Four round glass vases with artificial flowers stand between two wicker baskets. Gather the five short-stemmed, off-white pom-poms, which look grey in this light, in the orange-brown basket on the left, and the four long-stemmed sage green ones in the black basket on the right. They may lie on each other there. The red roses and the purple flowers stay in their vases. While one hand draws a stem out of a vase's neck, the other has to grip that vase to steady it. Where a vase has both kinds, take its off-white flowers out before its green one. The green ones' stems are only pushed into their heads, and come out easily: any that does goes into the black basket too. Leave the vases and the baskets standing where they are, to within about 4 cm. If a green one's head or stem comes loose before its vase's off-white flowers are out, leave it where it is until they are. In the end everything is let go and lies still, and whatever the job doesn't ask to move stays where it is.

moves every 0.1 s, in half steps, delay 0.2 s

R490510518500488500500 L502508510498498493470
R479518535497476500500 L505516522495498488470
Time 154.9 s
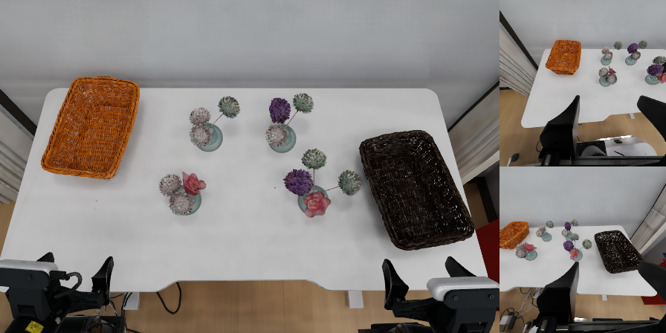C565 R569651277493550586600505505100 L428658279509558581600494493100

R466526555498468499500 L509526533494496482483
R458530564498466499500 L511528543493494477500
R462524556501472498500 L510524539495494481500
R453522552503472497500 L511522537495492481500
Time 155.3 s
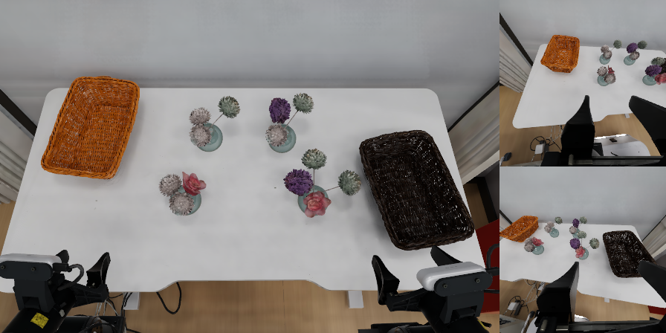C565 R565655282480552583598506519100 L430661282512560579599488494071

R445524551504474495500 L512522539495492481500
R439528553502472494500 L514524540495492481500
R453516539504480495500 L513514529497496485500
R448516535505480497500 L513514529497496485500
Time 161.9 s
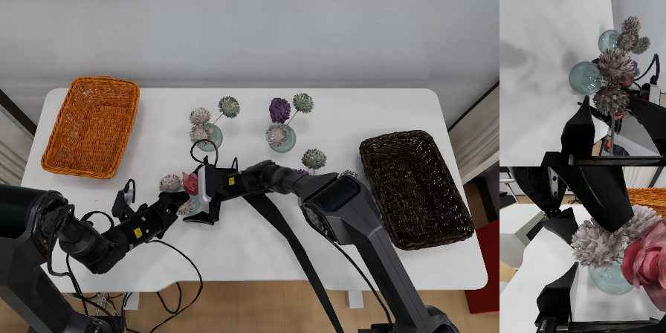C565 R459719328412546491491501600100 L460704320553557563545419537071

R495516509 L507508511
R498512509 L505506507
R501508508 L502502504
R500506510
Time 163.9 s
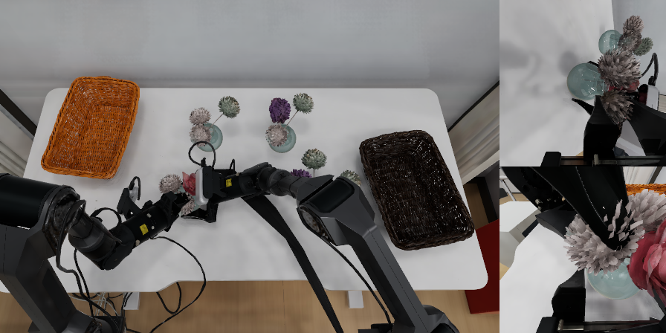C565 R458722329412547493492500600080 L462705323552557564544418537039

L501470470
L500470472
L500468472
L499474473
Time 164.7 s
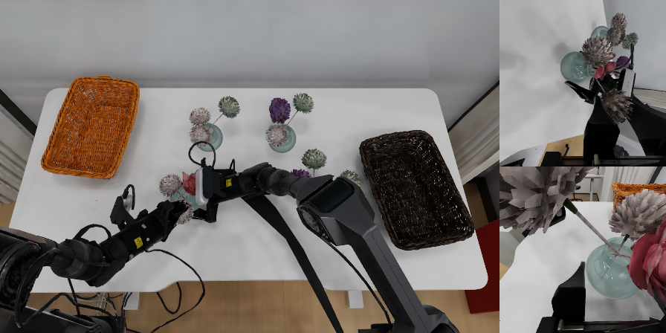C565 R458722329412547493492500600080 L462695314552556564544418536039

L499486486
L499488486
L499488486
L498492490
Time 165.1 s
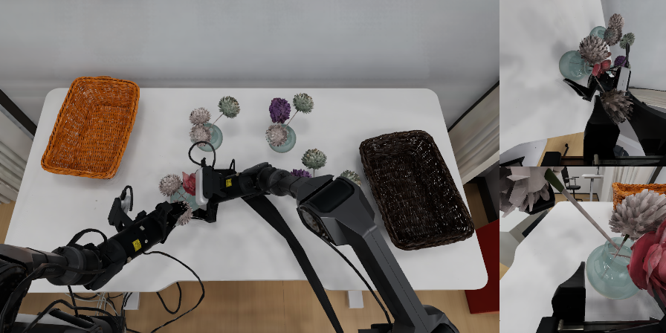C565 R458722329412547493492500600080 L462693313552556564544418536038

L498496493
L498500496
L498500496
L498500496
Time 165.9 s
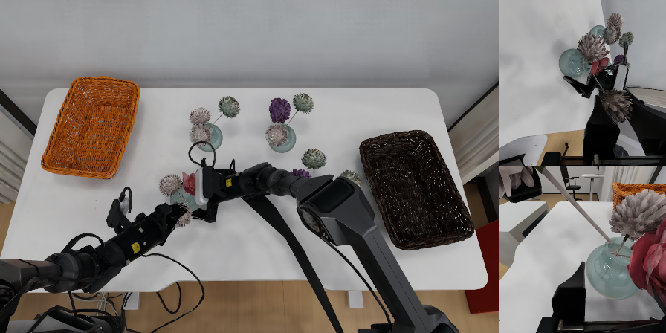C565 R458722329412547493492500600080 L462691311552557564544418537038

hold
hold
L497486497502500507490
L494472492504502514490
L483460499504502527490
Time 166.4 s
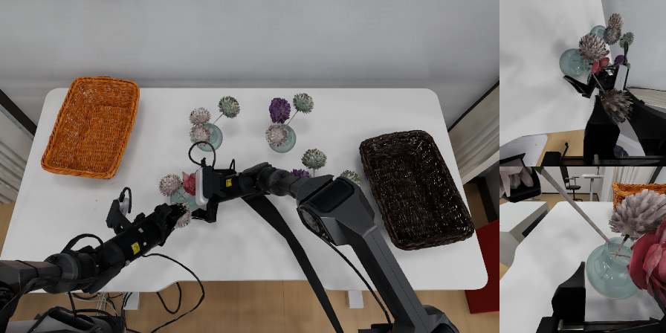C565 R458722329412547493492500600080 L462691311552557564544418537038

L473452511506502536490
L461458535507500542490
L450470552506500546490
L446482567503500544490
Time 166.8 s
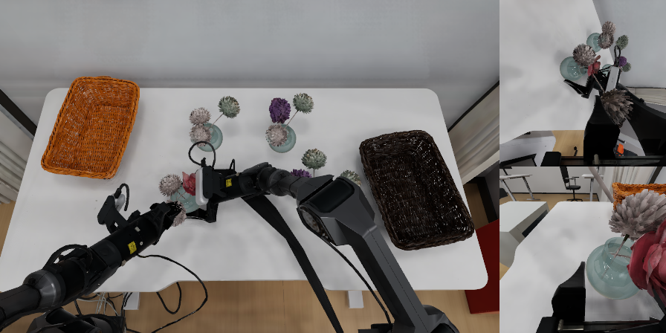C565 R458722329412547493492500600080 L459685311544562565556425534038

L443490573503500541490
L448498566502500535490
L448508566501504534490
L446510569499504533490
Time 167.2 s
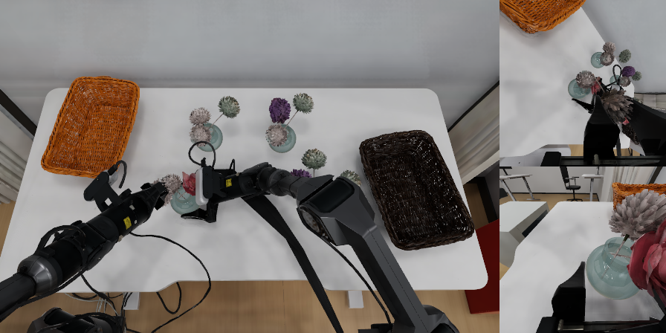C565 R458722329412547493492500600080 L451682321528569567571438534038

L444510575498504534490
L461508554498504524490
L460508552498506522490
L452512559497506523490
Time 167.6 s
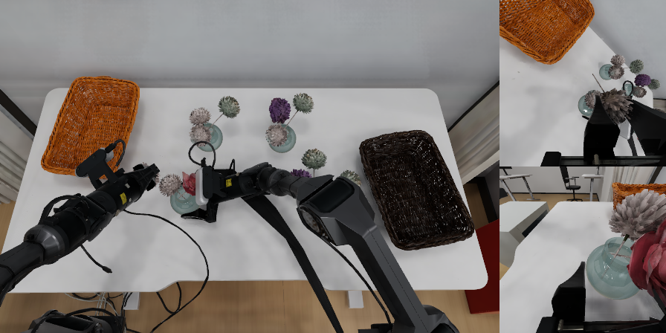C565 R458722329412547493492500600080 L444683330518573566579449535038

L441512568497506526490
L458508551498506519490
L457510550496506517490
L449512556495506516490
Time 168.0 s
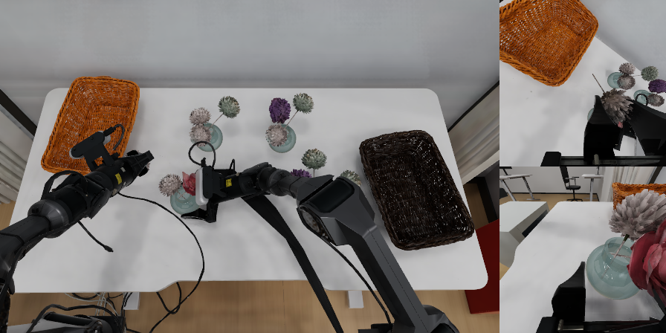C565 R458722329412547493492500600080 L436685340509575565586461533038

L440514567495506519490
L458512548497506513490
L458514548497506513490
L450516555496506515490
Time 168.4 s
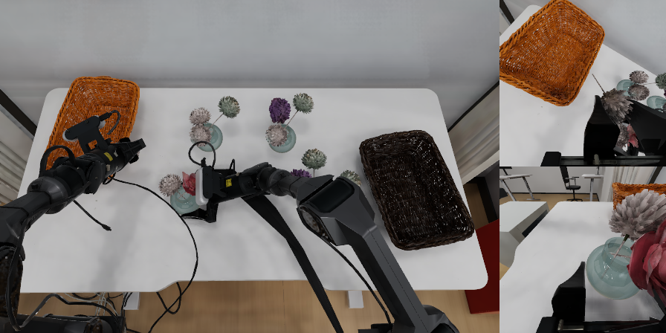C565 R458722329412547493492500600080 L428687348504578563590470532038

L438518566496506517490
L455514546497504513490
L455516546497506513490
L447520552496506515490
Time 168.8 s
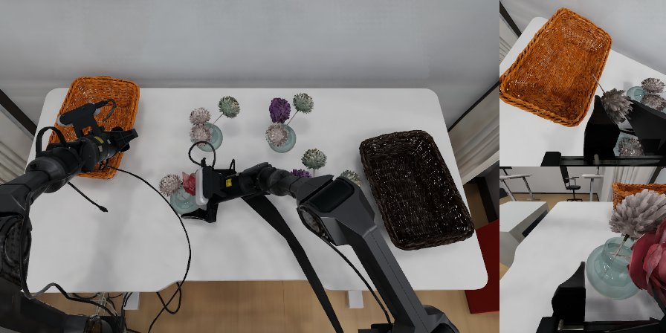C565 R458722329412547493492500600080 L421689357500579561593478529038

L438524563495510516490
L453518544497506510490
L453520542497506510490
L448524548496506512490
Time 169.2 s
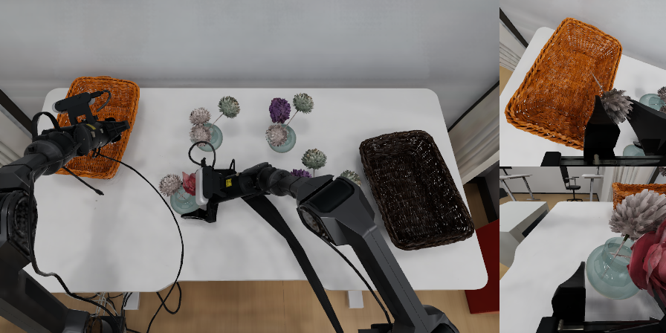C565 R458722329412547493492500600080 L414692364496580560595485526038

L439528559496508515490
L453522542497506510490
L451526540497508510490
L446532547497508510490
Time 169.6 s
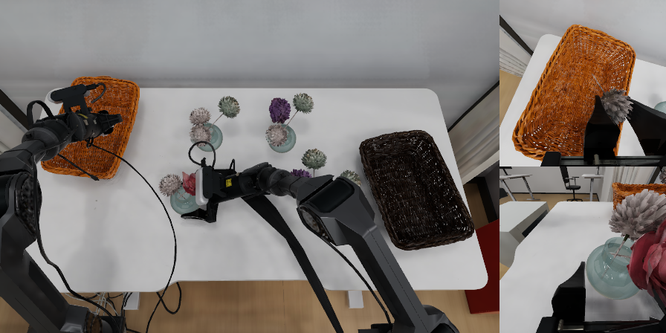C565 R458722329412547493492500600080 L406696372494581558597490524038

L440536554497508510490
L454526537496506507490
L466534529498504506490
L474540525
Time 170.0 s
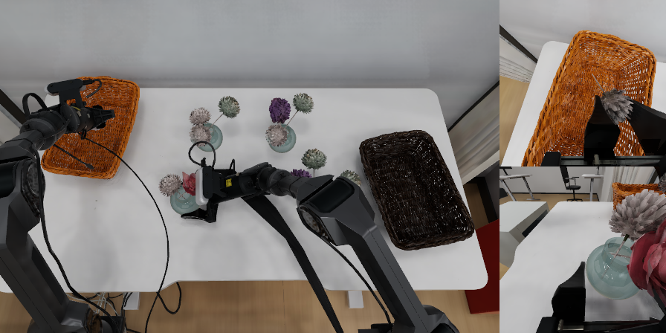C565 R458722329412547493492500600080 L399701379493582557598495519038

L476542527500504503490
L479532522
L481524520
L485520519
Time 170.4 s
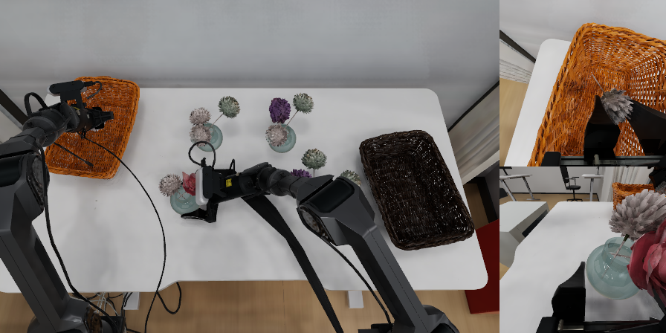C565 R458722329412547493492500600080 L396708382494583555599497517038

L485518519505498504490
L486518517505498504490
L487516515505498504490
L486514514505500504490
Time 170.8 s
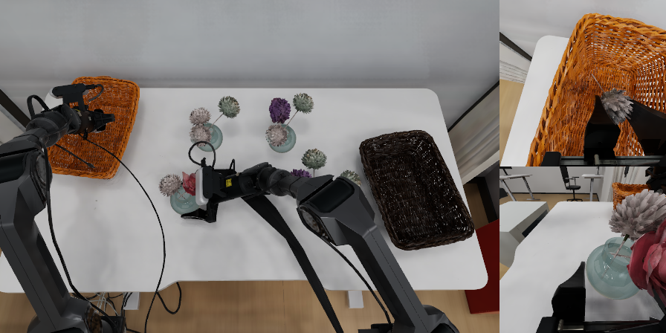C565 R458722329412547493492500600080 L396712383494584554599497516038

L486514514
L486510514505500504490
L489508514
L490506510
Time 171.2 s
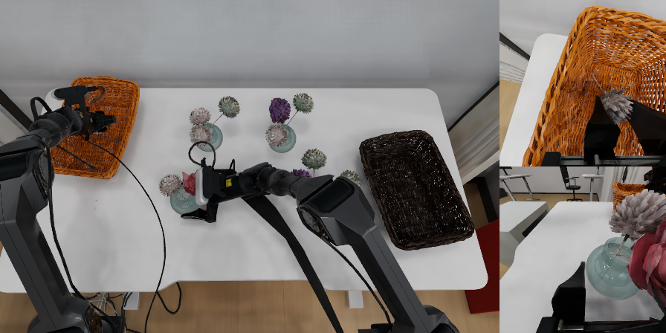C565 R458722329412547493492500600080 L395715384493583555599497516038

L489506507
L489506507
L491506505
L493504505
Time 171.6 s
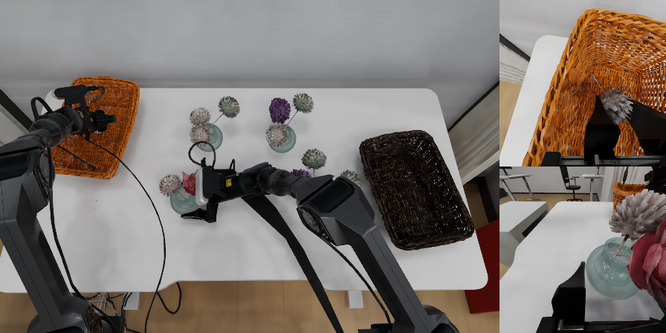C565 R458722329412547493492500600080 L395715385493583556599497516038

L494504501
L497502500
hold
hold
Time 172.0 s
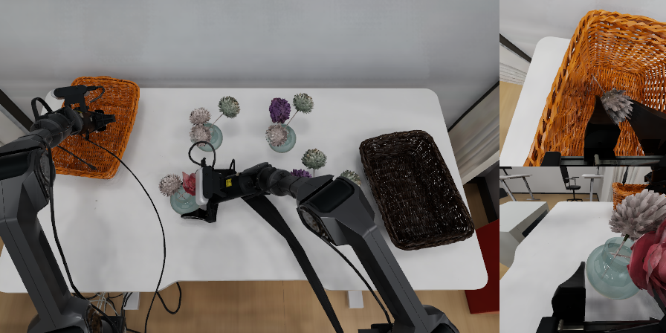C565 R458722329412547493492500600080 L394715385492582556599498517038

hold
L500500500500500500533
L500500500500500500533
L500498500500500500522
hold
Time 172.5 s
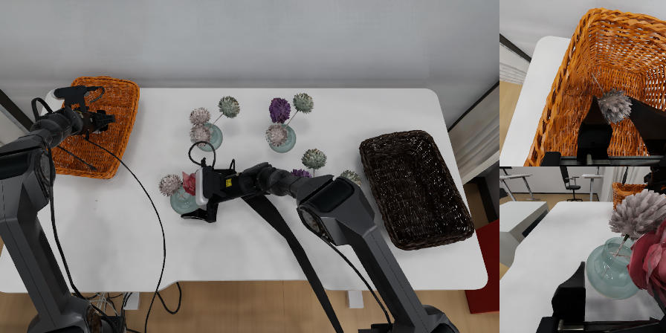C565 R458722329412547493492500600080 L394716385492582556599498517057

hold
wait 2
L501468493
L501440486
L523418462501494493500
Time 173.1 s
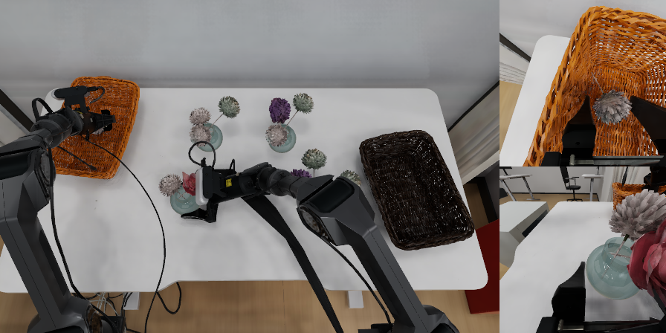C565 R458722329412547493492500600080 L394716385492582556599498517069

L541410440502486488500
L554432431501482483500
L564452434502482481500
L565466437502484481500
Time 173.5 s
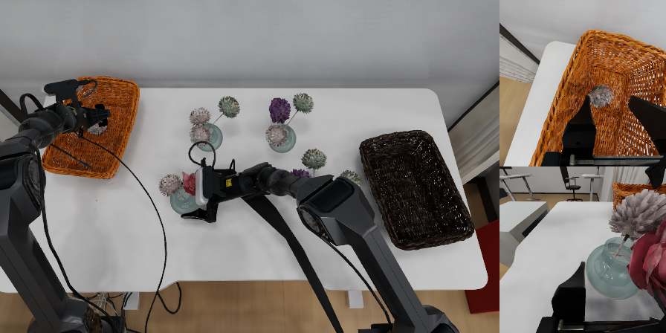C565 R458722329412547493492500600080 L397703379492582557597494522069

L547476458503488487500
L546478460506488487500
L551478454507486485500
L561478444507484482500
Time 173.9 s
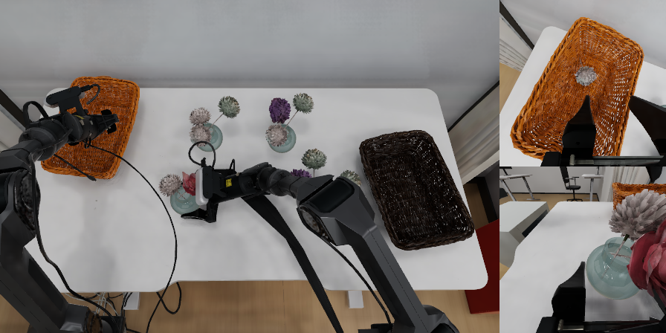C565 R458722329412547493492500600080 L406697370495583556594485530069

L549482460504488485500
L550486458505488484500
L552488452507488482500
L562490443506486479500
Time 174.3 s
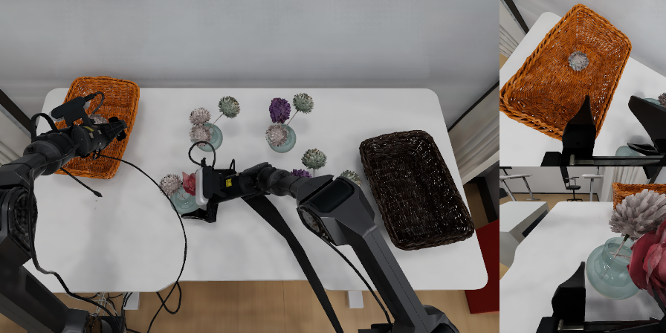C565 R458722329412547493492500600080 L414694362497582557590476538069

L548490457505488484500
L548494457507486482500
L553496451506486479500
L561498441508486478500
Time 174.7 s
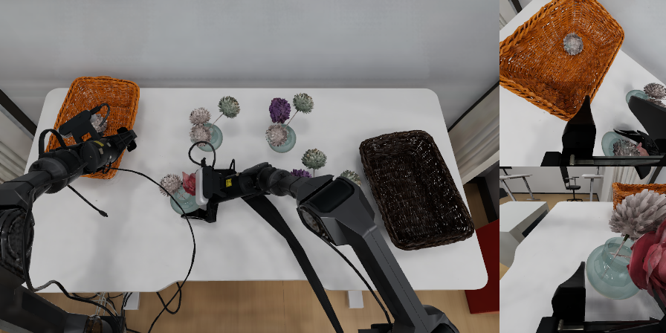C565 R458722329412547493492500600080 L423693353501581559584467543069

L547498456507490482500
L547498456506488479500
L552500452507488475500
L559504440506486471500
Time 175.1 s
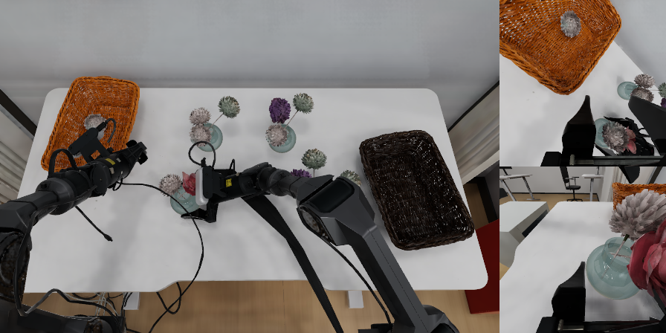C565 R458722329412547493492500600080 L431693345506579561578458547069

L544502456506490477500
L545504457506492477500
L554506453507492472500
L559508447507492469500
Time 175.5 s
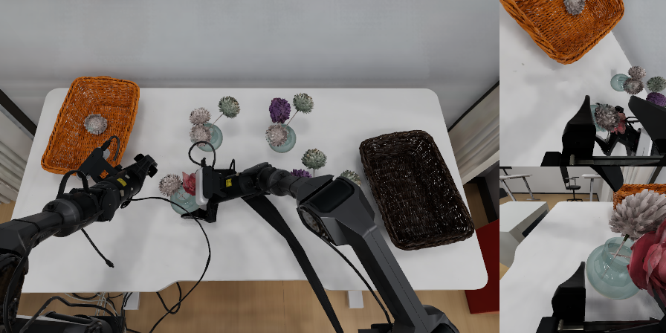C565 R458722329412547493492500600080 L439694336511577563567447552069

L555522467506494474500
L546530491505496478500
L540534504504498483500
L527528502502498488500
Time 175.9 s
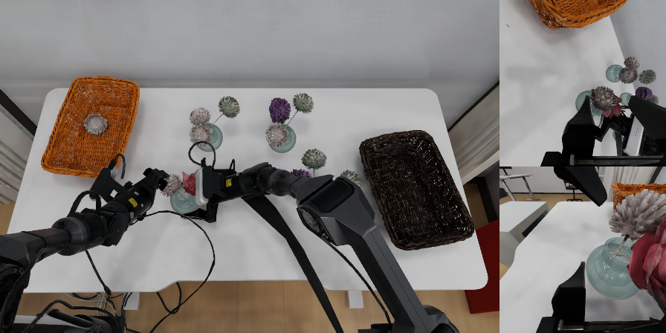C565 R458722329412547493492500600080 L447696330519573566556437554069

L517524504
L511524509
L508524512
L510518516
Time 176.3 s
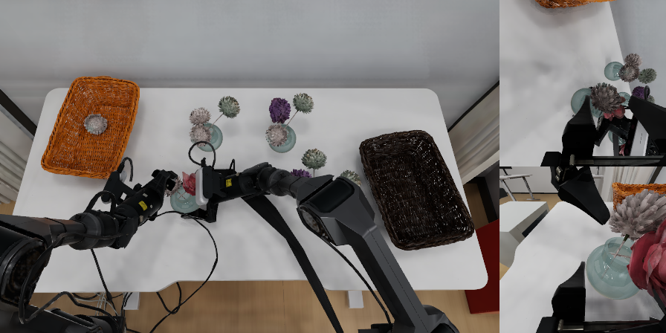C565 R458722329412547493492500600080 L451701331522571567551433554069

L510514516
L510512513
L508512512
L508512512
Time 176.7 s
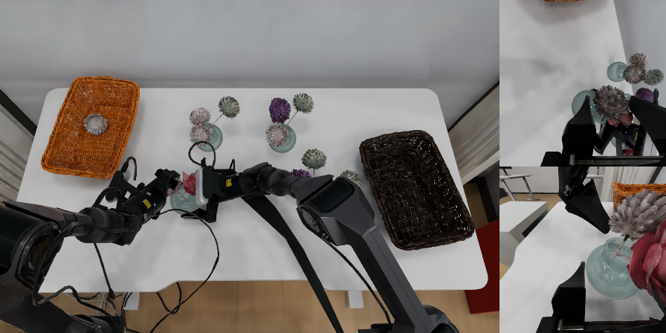C565 R458722329412547493492500600080 L452704333522571567551433555069

L508508509
L506506505
L506502502
L506502502
